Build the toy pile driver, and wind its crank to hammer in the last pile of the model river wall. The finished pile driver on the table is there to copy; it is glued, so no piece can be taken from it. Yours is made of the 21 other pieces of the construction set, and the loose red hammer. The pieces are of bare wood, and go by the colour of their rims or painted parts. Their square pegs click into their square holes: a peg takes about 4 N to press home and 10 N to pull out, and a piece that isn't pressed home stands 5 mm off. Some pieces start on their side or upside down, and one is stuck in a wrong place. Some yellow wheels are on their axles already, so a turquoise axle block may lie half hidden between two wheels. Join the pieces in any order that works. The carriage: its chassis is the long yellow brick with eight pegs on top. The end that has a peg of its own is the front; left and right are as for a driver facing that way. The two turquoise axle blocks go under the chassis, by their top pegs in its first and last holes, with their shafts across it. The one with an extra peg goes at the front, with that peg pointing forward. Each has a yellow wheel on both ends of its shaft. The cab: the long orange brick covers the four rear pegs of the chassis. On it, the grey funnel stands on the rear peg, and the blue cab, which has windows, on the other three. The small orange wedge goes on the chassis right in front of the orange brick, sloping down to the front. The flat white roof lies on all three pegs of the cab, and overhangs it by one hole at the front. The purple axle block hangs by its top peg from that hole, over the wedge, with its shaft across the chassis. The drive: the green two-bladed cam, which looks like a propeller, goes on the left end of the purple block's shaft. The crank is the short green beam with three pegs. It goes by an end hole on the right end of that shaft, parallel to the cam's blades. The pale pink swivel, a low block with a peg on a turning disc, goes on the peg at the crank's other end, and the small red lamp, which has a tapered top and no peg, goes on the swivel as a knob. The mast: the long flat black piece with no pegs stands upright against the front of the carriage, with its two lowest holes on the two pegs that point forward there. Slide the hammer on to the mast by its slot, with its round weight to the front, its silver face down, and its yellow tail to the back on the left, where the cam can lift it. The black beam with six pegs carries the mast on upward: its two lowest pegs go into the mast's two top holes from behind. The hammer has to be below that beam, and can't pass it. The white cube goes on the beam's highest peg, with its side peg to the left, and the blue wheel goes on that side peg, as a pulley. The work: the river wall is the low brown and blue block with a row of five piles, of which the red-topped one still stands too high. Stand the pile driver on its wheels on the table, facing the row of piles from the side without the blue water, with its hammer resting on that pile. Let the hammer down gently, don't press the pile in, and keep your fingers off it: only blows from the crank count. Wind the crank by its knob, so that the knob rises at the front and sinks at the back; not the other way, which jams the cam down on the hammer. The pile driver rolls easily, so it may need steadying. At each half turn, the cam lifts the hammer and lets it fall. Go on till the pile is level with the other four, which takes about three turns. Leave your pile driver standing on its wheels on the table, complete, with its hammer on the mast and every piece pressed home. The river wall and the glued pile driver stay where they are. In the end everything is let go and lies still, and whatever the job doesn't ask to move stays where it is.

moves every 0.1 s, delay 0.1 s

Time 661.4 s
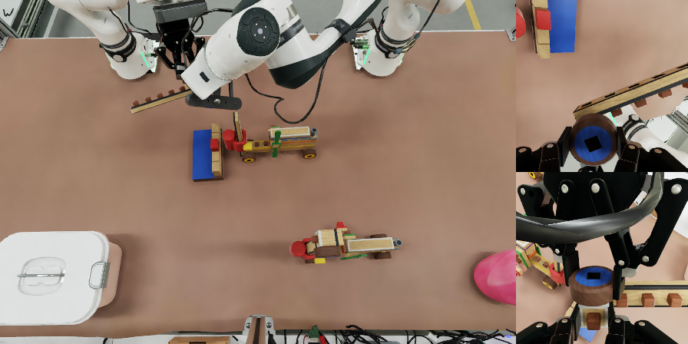C569 R445649379515578439420473446032e379593523 L449645375450577539414454480052e580586419

L500503500
R499502499 L499504500
R499502499 L498505500
R498502499 L498505500
